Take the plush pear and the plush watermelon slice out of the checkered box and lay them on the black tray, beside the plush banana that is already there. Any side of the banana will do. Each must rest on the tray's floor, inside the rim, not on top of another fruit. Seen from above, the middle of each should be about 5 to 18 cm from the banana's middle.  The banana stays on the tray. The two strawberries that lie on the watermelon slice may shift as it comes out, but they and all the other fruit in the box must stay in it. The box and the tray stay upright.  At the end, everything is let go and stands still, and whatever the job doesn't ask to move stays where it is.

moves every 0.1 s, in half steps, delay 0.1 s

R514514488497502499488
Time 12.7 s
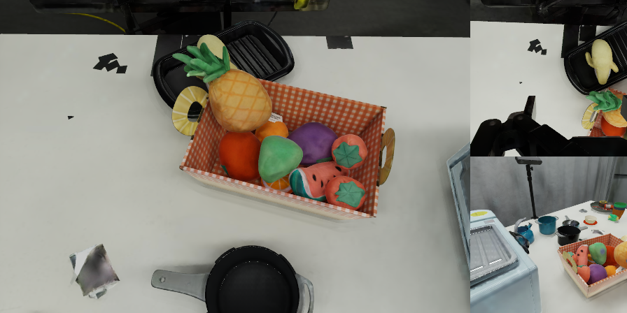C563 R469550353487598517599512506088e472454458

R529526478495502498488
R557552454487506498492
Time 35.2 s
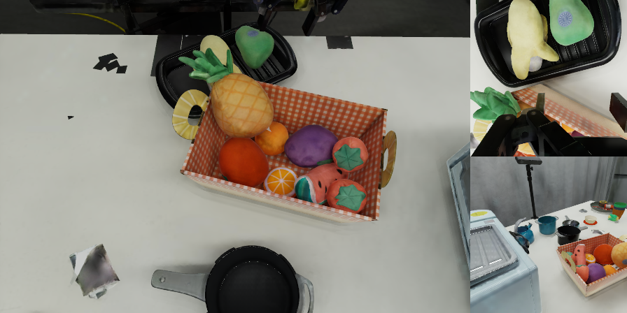C563 R517603351475596487596527509070e482457425

R535508345471586470500
R541520340470586469500
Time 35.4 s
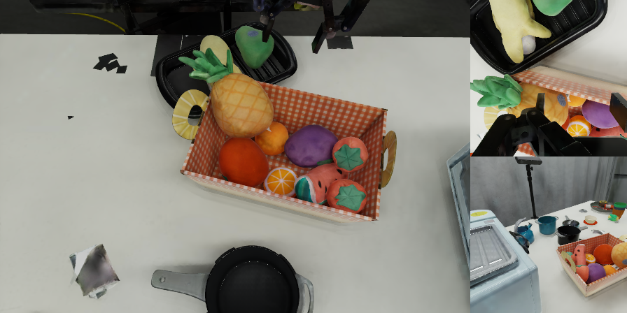C563 R519600341479596484597519487070e482458422

R541524335468584470500
R539528343470578473500
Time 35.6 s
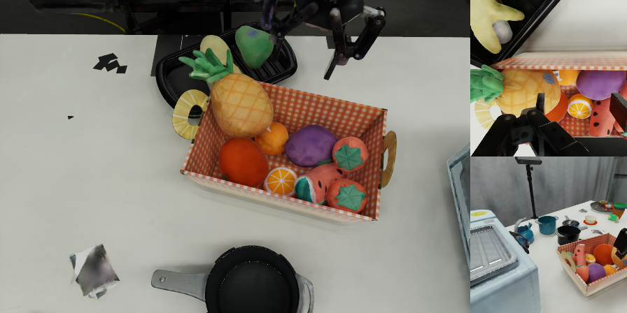C563 R522600330483597481593509465070e483461415

R537528353472572477500
R532530386479558482500
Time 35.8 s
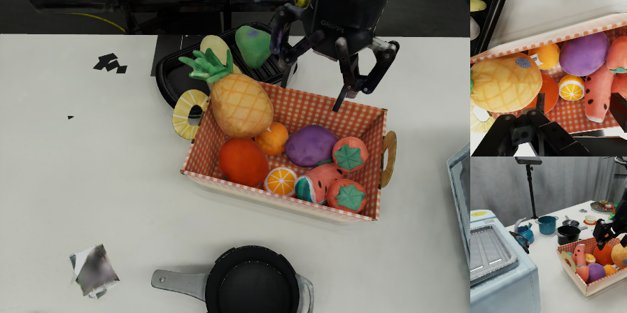C563 R525601319487596477585499447070e484464409

R525530412482546487500
R516524444487528493500
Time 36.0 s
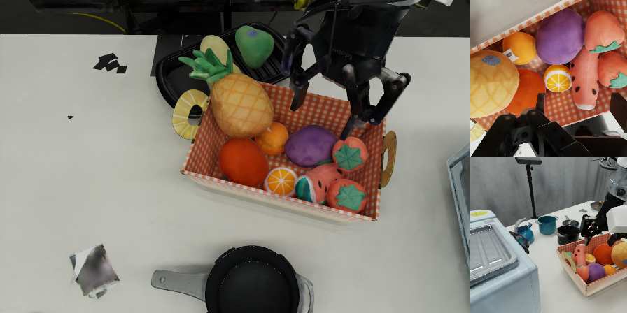C563 R527603311488596474576492435070e485468404

R507516467492516498500
R501510481495508498500
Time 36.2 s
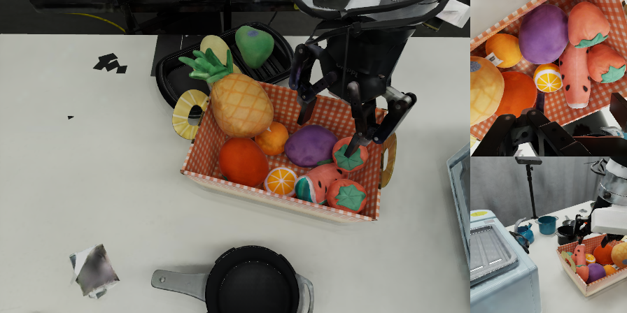C563 R529604307488595472571489430070e487470401

R496504488496504500500
R495502491
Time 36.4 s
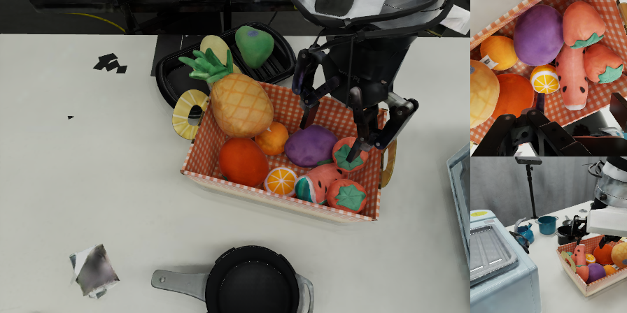C563 R529605306489595472570488429070e487470400

R494502492
R494502494
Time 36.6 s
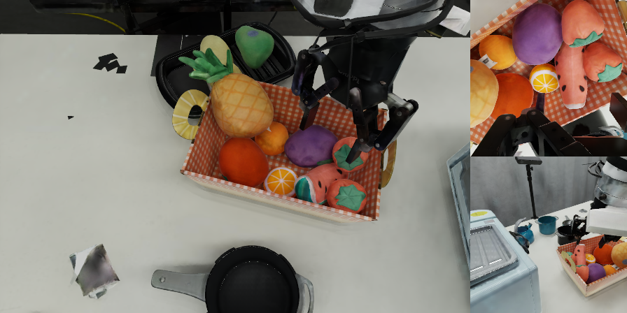C563 R529605306488595472569487429070e487471400

R498504496
hold
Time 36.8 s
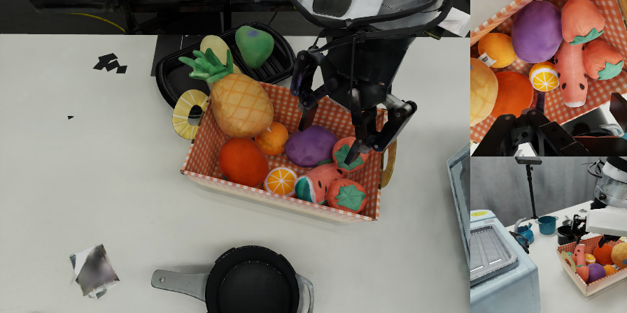C563 R528605305488595471569487429070e487471400

hold
hold
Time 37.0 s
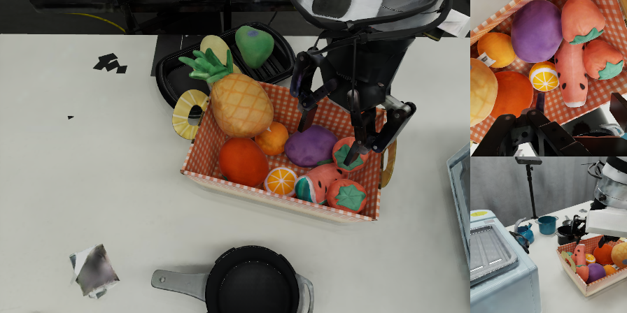C563 R528605305488595471569487429070e487471400

hold
hold
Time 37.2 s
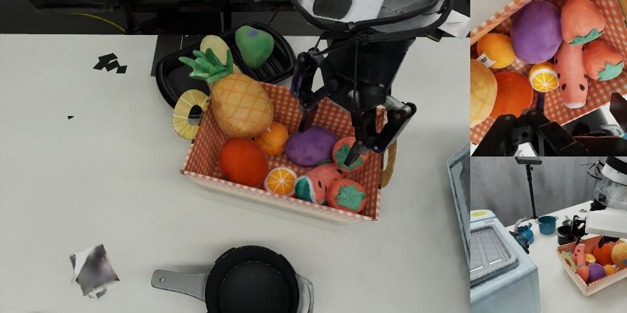C563 R529605305488595471569487429070e487471400

hold
R496516493500500500479
R492534484502500499479
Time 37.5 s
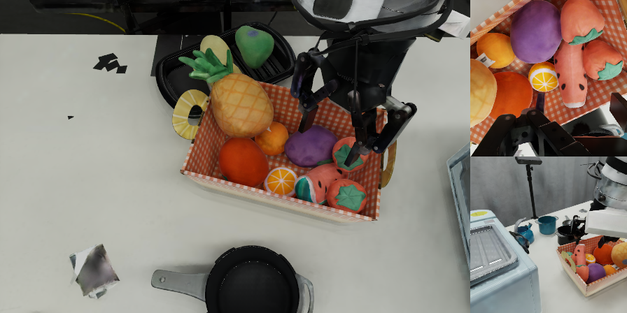C563 R529605305488595471569487429068e487471399

R489562474502498499483
R487584466502498499493
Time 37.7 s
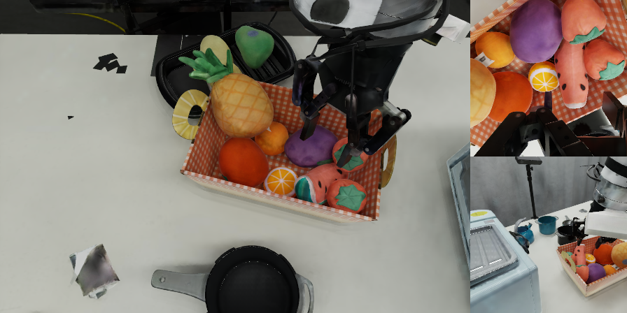C563 R528608304488595471569487429048e488473397

R489586467
R494578472
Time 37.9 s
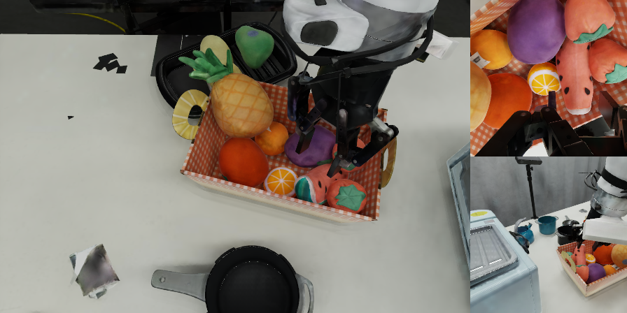C563 R526613302488595471569487429049e488475395

R501560477
R503544480
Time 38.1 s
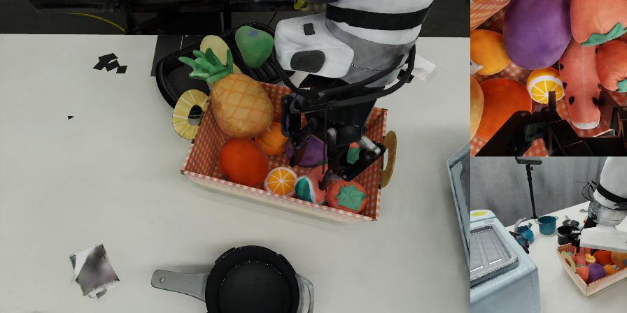C563 R525619301488595471570487429049e489479391

R502526487
R501516493
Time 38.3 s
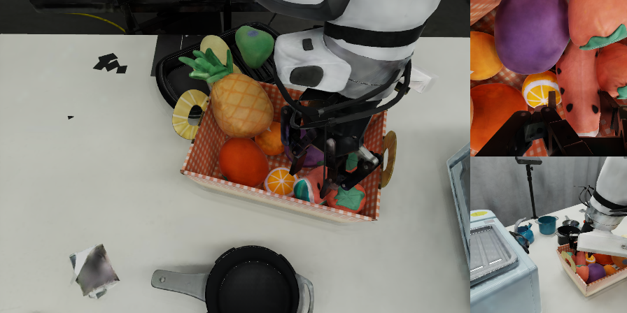C563 R526622299489595471570487430049e490481389

R500508496
R499504498
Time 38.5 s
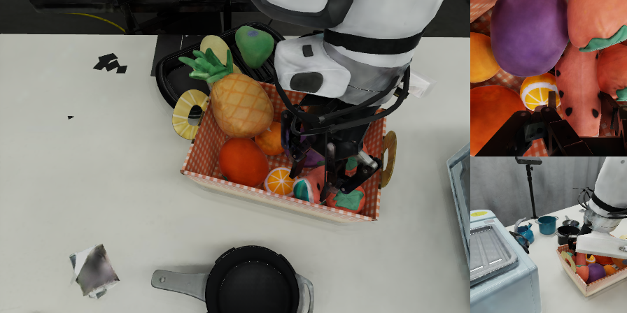C563 R526623299488595471570487430049e490482388

hold
hold
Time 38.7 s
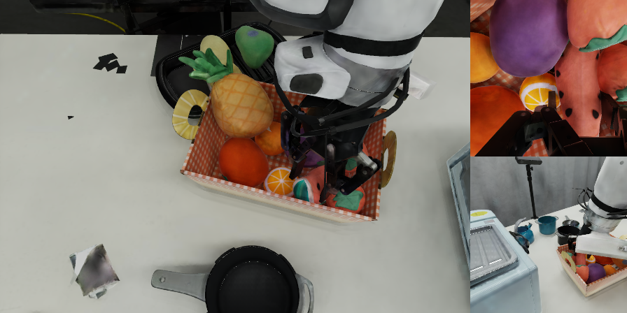C563 R526623299488595471570487429049e490483388

R500500500500502500460
R500500500500502500460
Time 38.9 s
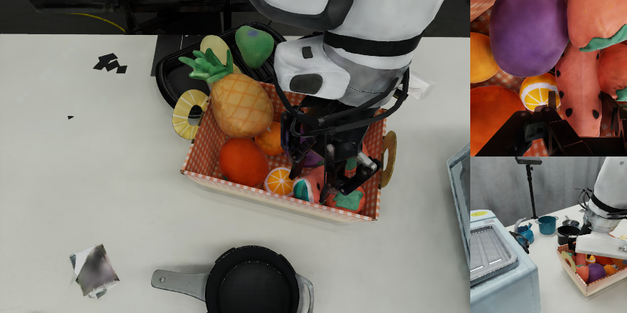C563 R526623298488595471570487429047e490483388

R500500500503500501460
R496500502503500501464
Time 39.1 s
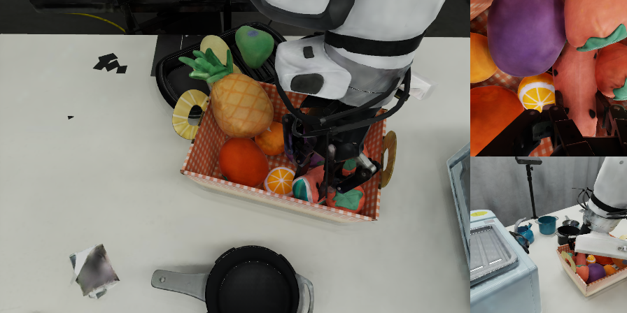C563 R526623298488595471569487429035e490483388

R496500502503500501466
R496500502503500501466
